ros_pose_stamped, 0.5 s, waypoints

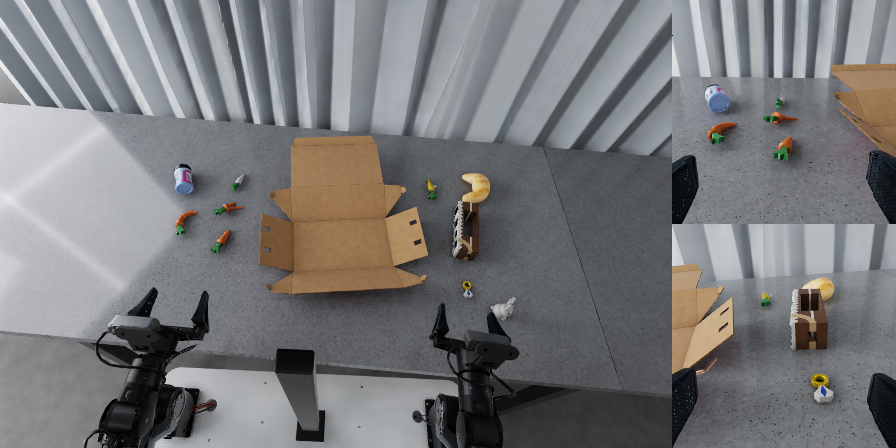R 183 -316 99, 99 -10 -14, -11 -99 -9, 100. L 185 278 122, 100 -5 -6, -5 -100 2, 100. Camera -100 -31 834, 56 -1 -83, 3 -100 3
right_pose: {position: {x: 0.1826, y: -0.3165, z: 0.0991}, orientation: {x: 0.751, y: -0.072, z: 0.656, w: 0.001}}
right_gripper: {position: 0.0998}
left_pose: {position: {x: 0.1851, y: 0.2784, z: 0.1221}, orientation: {x: 0.729, y: -0.013, z: 0.684, w: 0.025}}
left_gripper: {position: 0.0998}

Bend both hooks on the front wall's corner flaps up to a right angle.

right_pose: {position: {x: 0.2114, y: -0.3045, z: 0.1146}, orientation: {x: 0.842, y: 0.004, z: 0.540, w: 0.012}}
right_gripper: {position: 0.0954}
left_pose: {position: {x: 0.1981, y: 0.2428, z: 0.1193}, orientation: {x: 0.823, y: -0.050, z: 0.558, w: 0.089}}
left_gripper: {position: 0.0958}
